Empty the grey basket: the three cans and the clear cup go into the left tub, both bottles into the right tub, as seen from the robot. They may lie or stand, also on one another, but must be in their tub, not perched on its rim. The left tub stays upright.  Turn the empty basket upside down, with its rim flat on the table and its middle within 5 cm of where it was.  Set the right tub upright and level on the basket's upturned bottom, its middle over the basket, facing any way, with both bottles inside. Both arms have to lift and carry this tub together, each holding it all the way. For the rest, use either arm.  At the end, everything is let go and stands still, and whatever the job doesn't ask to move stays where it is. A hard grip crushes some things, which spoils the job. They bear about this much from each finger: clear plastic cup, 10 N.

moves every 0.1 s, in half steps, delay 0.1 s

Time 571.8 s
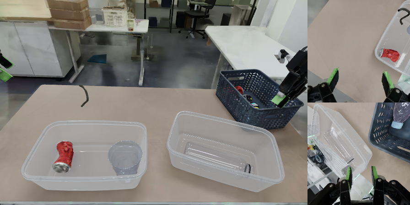C537 R612591375446582481577557529043e623502278 L402572371547587517548491413084e372517238

R562514584497536503500
R565536584497520503500
R563546583498506501500
R544538560
R528522539
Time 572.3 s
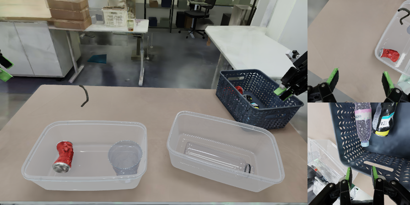C537 R627601396443582489580558515043e616504299 L402572371547587517548491413084e372517238

R512500511
R507496499
hold
hold
hold
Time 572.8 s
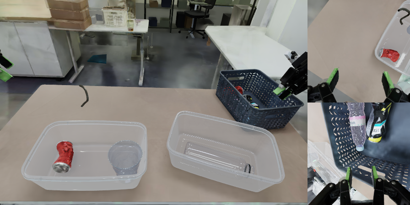C537 R628601397443581489580558515043e614506305 L402572371547587517548491413084e372517238

hold
R492510497
R483520496
R465548496
R451566495
R441580493
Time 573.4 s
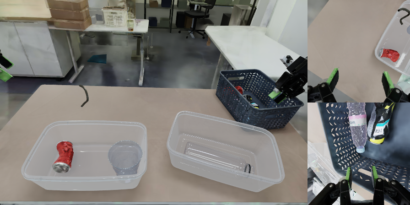C537 R620611395443581488580559514043e613506305 L402572371547587517548491413084e372517238

R442580491
R445576492
R448576492
R462558496
R475542498
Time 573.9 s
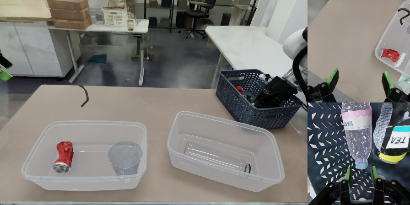C537 R608628393443581488580558514043e610506307 L402572371547587517548491413084e372517238

R486520502
R489514499
R494510500500500500460
R498506501501500502460
R500502503503500500461
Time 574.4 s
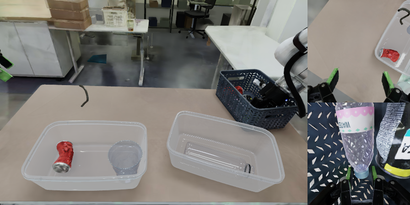C537 R606631393442581489580559515032e608507309 L402572371547587517548491413084e372517238

R501500502502500499469
R500500500500500500470
R499500498500500500470
hold
R501488502
R503476503
